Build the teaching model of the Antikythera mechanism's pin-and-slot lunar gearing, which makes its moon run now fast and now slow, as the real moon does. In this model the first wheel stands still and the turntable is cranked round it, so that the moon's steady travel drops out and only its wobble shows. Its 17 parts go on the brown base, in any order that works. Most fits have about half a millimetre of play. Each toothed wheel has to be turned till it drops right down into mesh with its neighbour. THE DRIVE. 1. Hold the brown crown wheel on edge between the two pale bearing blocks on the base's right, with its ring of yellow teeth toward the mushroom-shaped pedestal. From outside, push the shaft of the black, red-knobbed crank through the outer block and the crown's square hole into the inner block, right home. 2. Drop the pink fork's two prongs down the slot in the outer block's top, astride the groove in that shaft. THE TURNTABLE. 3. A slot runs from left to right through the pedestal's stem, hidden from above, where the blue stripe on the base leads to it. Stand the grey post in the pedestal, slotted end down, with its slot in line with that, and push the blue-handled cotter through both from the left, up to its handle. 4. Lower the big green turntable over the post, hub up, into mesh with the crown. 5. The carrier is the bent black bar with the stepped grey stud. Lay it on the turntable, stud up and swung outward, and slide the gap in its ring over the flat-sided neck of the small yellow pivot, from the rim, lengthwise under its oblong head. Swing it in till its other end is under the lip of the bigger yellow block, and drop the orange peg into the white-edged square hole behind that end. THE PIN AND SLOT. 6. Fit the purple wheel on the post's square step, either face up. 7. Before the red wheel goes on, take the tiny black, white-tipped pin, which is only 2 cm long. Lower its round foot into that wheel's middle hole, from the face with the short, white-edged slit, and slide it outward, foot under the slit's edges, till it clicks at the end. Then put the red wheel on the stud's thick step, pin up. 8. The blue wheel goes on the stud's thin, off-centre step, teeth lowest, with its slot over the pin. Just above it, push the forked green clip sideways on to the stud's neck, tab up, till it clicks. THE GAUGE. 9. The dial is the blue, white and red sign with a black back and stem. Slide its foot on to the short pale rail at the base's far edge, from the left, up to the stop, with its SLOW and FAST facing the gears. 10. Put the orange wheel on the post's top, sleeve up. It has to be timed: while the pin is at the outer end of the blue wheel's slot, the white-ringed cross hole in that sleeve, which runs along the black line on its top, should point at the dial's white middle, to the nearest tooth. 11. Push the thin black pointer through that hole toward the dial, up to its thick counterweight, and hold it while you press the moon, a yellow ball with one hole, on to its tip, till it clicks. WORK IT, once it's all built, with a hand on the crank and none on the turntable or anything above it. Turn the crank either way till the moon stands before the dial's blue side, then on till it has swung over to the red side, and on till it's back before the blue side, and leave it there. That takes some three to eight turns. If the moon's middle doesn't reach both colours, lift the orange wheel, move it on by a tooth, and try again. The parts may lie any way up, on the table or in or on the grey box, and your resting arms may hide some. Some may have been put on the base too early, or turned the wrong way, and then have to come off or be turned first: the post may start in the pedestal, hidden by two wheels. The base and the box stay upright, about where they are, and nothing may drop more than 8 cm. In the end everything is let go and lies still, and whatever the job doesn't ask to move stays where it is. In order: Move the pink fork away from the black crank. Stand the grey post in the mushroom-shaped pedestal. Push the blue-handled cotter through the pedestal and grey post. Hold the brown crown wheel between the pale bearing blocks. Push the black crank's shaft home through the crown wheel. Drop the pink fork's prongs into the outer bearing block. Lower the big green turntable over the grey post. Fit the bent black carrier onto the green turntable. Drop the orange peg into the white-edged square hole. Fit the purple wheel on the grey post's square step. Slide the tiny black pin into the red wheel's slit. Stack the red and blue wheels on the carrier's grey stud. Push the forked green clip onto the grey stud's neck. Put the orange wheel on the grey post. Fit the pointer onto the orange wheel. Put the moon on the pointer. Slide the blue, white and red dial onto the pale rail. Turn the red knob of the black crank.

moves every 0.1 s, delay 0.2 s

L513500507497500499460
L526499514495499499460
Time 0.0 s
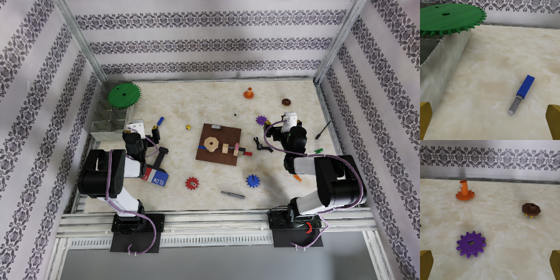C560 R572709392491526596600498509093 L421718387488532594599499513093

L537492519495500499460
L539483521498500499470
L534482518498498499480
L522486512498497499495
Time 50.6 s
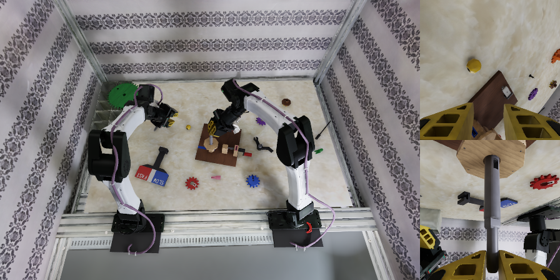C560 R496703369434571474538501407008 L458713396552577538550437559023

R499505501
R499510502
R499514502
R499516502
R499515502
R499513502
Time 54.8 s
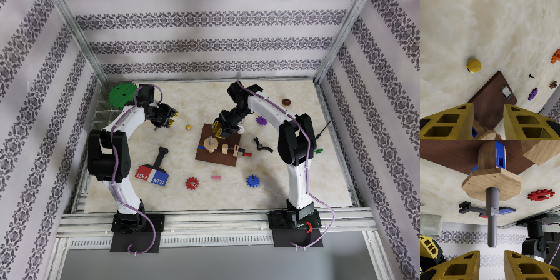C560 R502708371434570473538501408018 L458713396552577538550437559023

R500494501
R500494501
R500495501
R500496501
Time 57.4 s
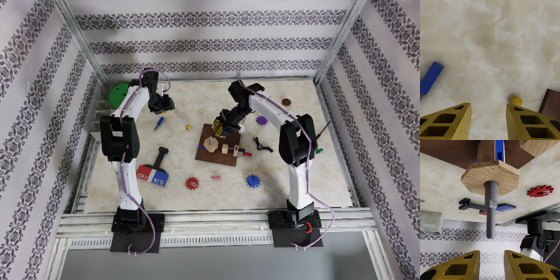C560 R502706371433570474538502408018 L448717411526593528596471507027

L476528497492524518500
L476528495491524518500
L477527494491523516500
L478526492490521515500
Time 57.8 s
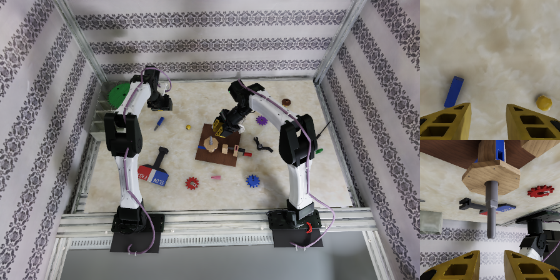C560 R502706372433570474538502408018 L444719413517596523598487486027

L480524491490518513500
L481524492490516511500
L481524492490515510500
L483523492491512509500
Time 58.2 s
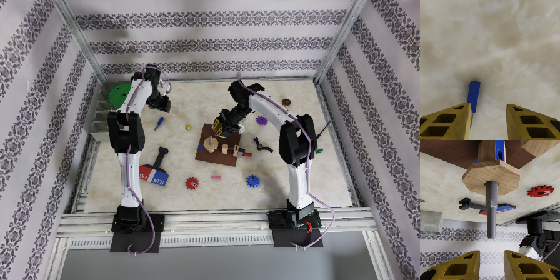C560 R502706372433570474538502408018 L441721414509598518595497468027

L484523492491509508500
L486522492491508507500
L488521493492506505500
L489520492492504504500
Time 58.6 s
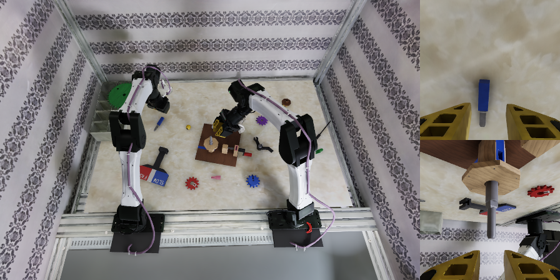C560 R502706372433570474538502408018 L439722415505599515591501459027

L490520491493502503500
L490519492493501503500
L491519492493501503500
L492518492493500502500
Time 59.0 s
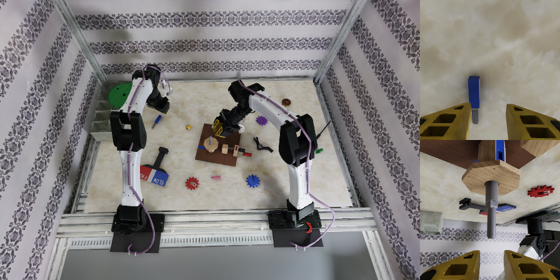C560 R502706372433570474538502408018 L439723415505599514590502456027

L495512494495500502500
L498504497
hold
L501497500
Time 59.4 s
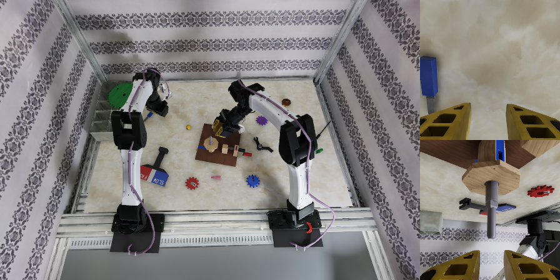C560 R502706372433570474538502408018 L436728412503600508590501456027

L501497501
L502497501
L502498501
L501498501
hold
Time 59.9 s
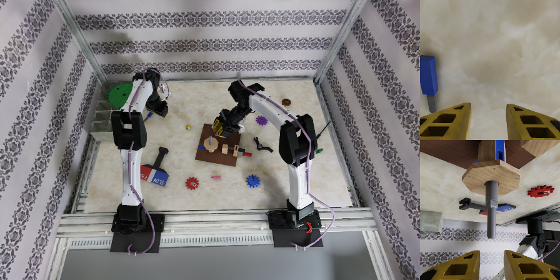C560 R502706372433570474538502408018 L436728412502600508590501456027

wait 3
L495500512508503500500
L490501522515506500500
L490501521514506500500
L484492526519506501500
L481482531524506501500
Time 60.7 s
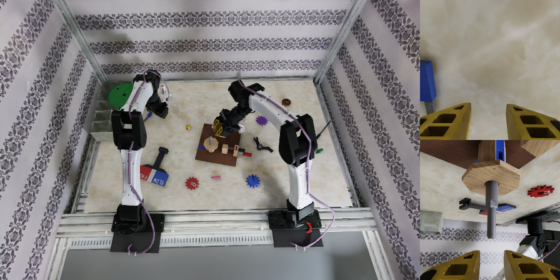C560 R502706372433570474538502408018 L435733412502600508588502453027

L481481529524506502500
L486479526520504501500
L488479525519503502500
L489482520518503502500
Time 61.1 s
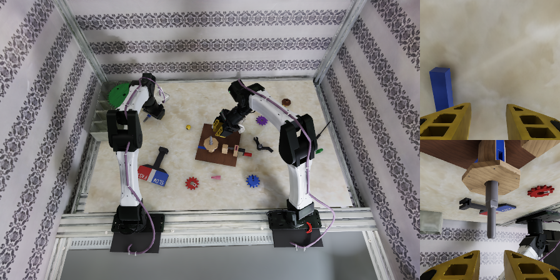C560 R502706372433570474538502408018 L430733417502598521586509450027

L488483515516503502500
L486481516516503502500
L488479517516502501500
L489480514515501501500
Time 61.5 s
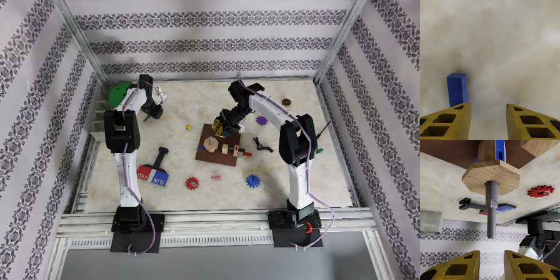C560 R502706372433570474538502408018 L427734418501596528584514448027

L490481512514501501500
L490481511513501501500
L492481511512501501500
L494480511511500501500
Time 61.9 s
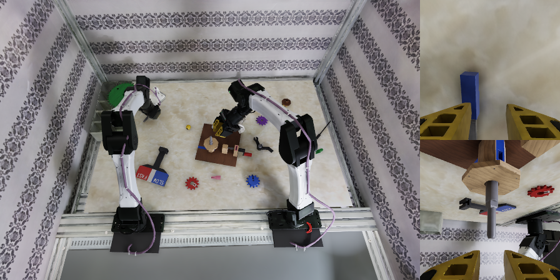C560 R502706372433570474538502408018 L425734419500595533583518447027

L496480511510500500500
L496480510509500500500
L497480509509500500500
L497480509509500500500
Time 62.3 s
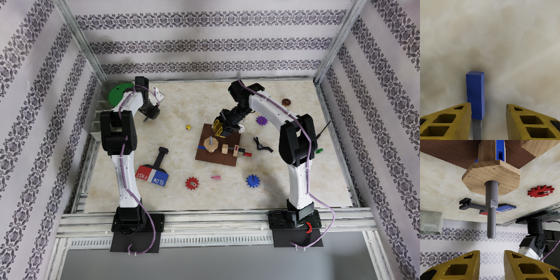C560 R502706372433570474538502408018 L424734419500594534583519448027

L497482508508500500500
L498488507506500500500
L499496505503500500500
L500503501
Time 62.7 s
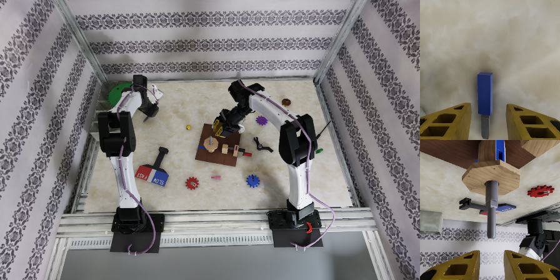C560 R502706372433570474538502408018 L423728422499591541583523449027

L501505499
L501505498
L501504499
L501504499
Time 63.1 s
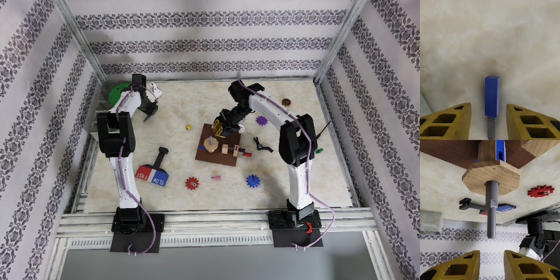C560 R502706372433570474538502408018 L423728422499591542583524449027

L501503499
L500503499
L501503499
L500503499
L500503499
L502512505
L503521511500501498500
L503527513
L504530514
L504524513
L504516514
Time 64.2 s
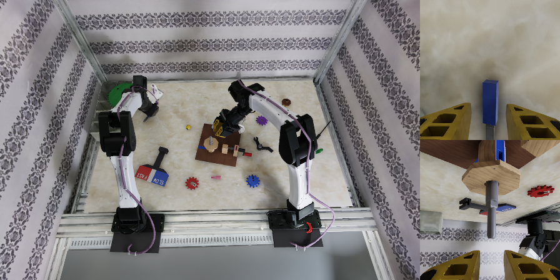C560 R502706372433570474538502408018 L423734423500591540583523449027

L504509513
L504505512
L504503511501501498483
L504502510501501498483
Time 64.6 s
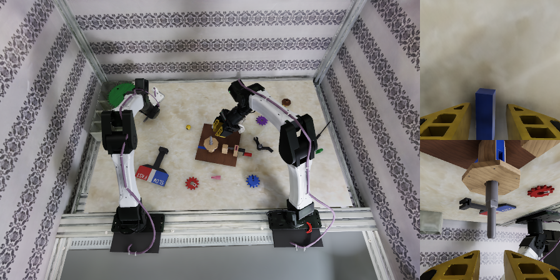C560 R502706372433570474538502408018 L423737424500592540583523449027

L505503509501501498490
L504505506500501498495
L504505504500501499495
L503504502500500499495
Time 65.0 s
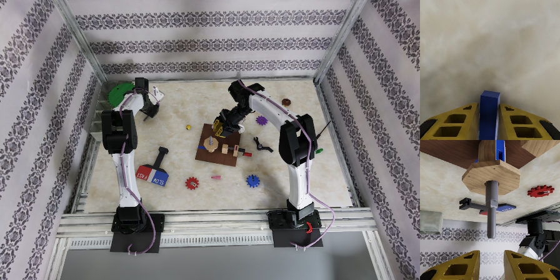C560 R502706372433570474538502408018 L423737426500591542583523449015

L503504500499500499506
L503504500
L502504500499500500490
L502504498
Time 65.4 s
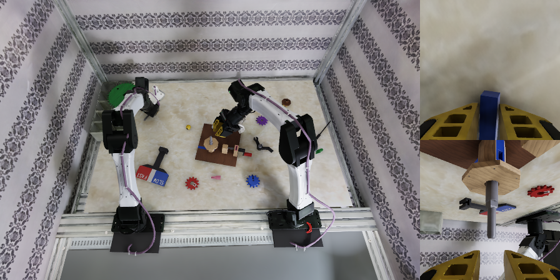C560 R502706372433570474538502408018 L424737427501591542583523449014

L501504498
L500504498
L500504498
L499499494
L499495491
L498486486
L498478481498500500490
L498471479
L499465478
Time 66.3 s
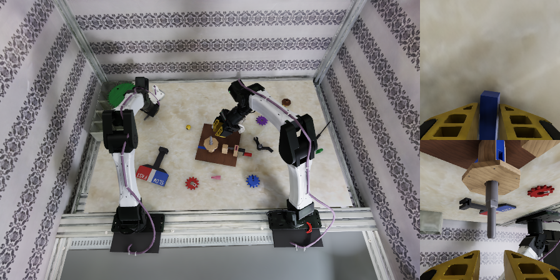C560 R502706372433570474538502408018 L424737426501591542583523449014

L499465482
L499465487
L498468490
L498471491
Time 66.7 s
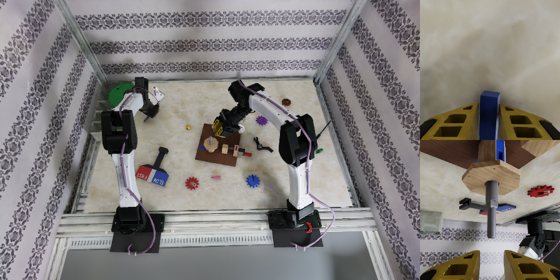C560 R502706372433570474538502408018 L424735423501592539583521448014

L498471492
L498471492503500501490
L498472494504500501490
L498476497504500500490
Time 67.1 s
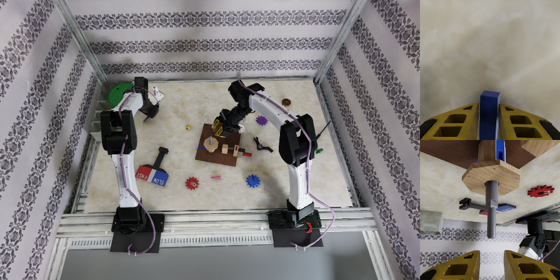C560 R502706372433570474538502408018 L424734422501592538583520448014

L498485500
L498495501
L498502500
L498503500
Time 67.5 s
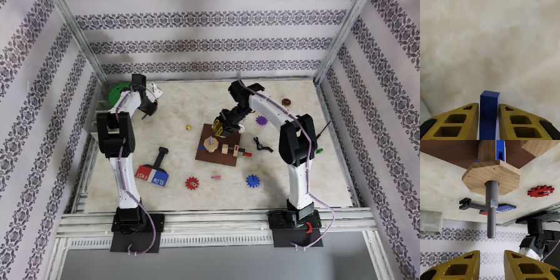C560 R502706372433570474538502408018 L424727421501591542583522449014

L499503500
L499503500
L500503500
L500503500
L500502500
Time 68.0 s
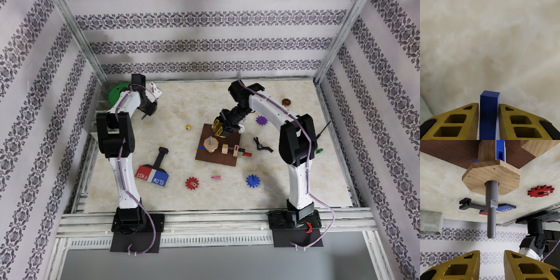C560 R502706372433570474538502408018 L424728421501591541583522449014

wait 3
R502489496499501499500 L506501498499494496490
R503477493498502498500 L511501495498488491490
R499470491503499497500 L514501491497483486490
R494466491508497497500 L517500489496480484490
R491473492512495497500 L519497488495478483490
R488482492514493496500 L519492488496477482490
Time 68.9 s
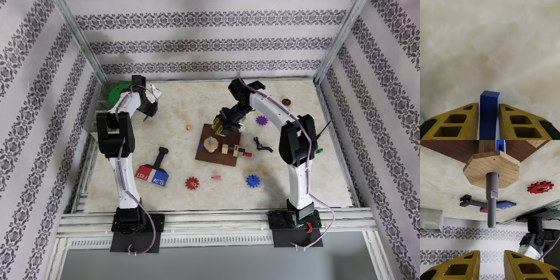C560 R502701372433570475538504408018 L425730419505592538590513458014

R486492495515493495500 L519490487496477482490
R486496500516493495500 L520489486495477482490
R485496504518493496500 L521488487495477483490
R484496508520493497500 L522488487494477483490
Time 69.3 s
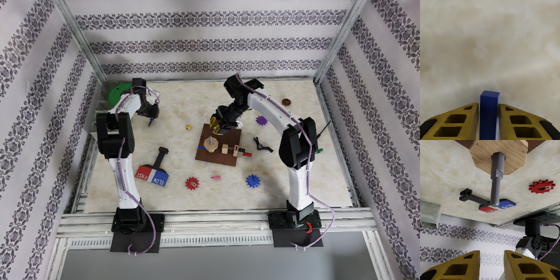C560 R498699369437575478544510411018 L428731415511593535598496479014

R482496510521493498500 L522489485493477483490
R481497511521493498500 L523490485493478483490
R480497512521493498500 L523490484492478484490
R480497512521493499500 L523490484491478484490
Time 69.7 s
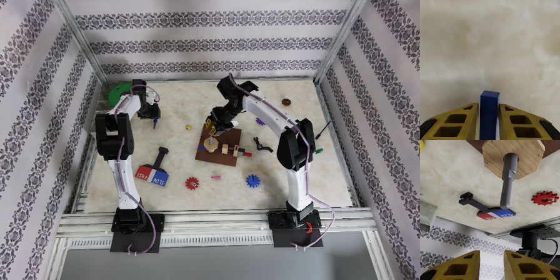C560 R494700370441579484550521416018 L431731411517593533598481502014

R479497513522493499500 L523489485491478484490
R479498514522493499500 L522489484491477484490
R478499514522493498500 L522489483490477485490
R479499514521494498500 L522489483489478485490
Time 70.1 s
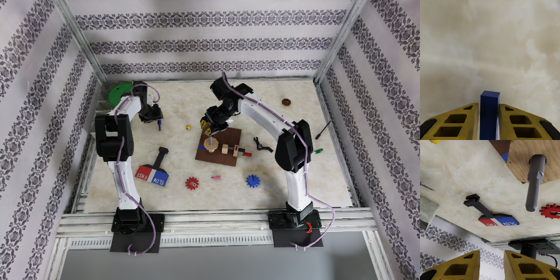C560 R489701372442581492556532424018 L435731407524592530592469524014

R478499515521494499500 L522489484489478486490
R478499516522495499500 L521490483488478486490
R478499517522495499500 L521491481488478486490
R478500516522495499500 L521490481488478486490
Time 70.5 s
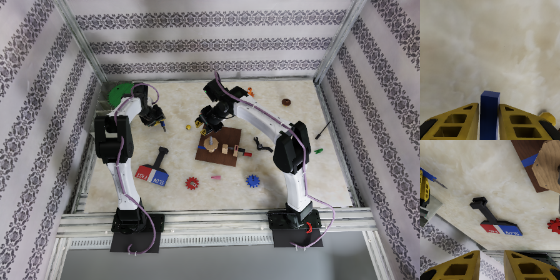C560 R484700373443582500561543433018 L439730403530592527579461546014

R480501516521495500500 L520490482488480487490
R481501516521495500500 L519489485489482489490
R483502516521496499500 L516490487491486491490
R484500515522496499500 L514492487492490493490
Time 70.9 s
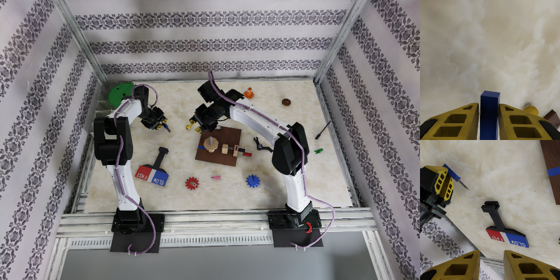C560 R479700376442580511564554446018 L442729399536590524562458566014

R484498515522496500500 L512492490495494496490
R485496515522497501500 L511492492497496497490
R487491517523497501500 L510492493498498498490
R487486517524497502500 L510492495
